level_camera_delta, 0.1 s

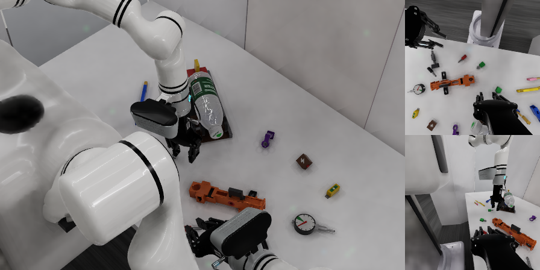R -12 919 570, -55 48 68, 78 0 63, 23. L -40 952 780, 8 100 -3, -85 8 52, 29. Camera 1012, 0 75 66, 100 0 0

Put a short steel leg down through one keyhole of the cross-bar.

R500500500500500500499 L481501519504538505501
